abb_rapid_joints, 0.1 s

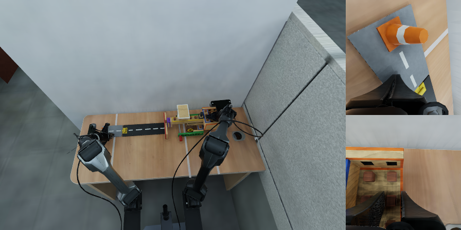R joints -30 108 -80 19 42 -43, 426 -335 103, 50 0 -87, 4 -100 2, 23. L joints 40 115 -62 -58 46 22, 373 319 16, 57 -31 -76, 70 -31 65, 0. Camera -173 -37 1026, 56 -3 -83, -4 -100 0
T_ROB_R: MoveAbsJ [-30.4,108.5,-80.1,19.2,42.1,-42.8], vmax, fine, tool0;
T_ROB_R: g_MoveTo 23.4;
T_ROB_L: MoveAbsJ [40.1,115.1,-62.5,-58.3,45.6,21.5], vmax, fine, tool0;
T_ROB_L: g_MoveTo 0.0;

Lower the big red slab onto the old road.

T_ROB_R: MoveAbsJ [-30.4,107.9,-80.0,19.1,42.9,-42.7], vmax, fine, tool0;
T_ROB_R: g_MoveTo 23.9;
T_ROB_L: MoveAbsJ [42.9,110.2,-62.7,-52.3,49.6,16.5], vmax, fine, tool0;
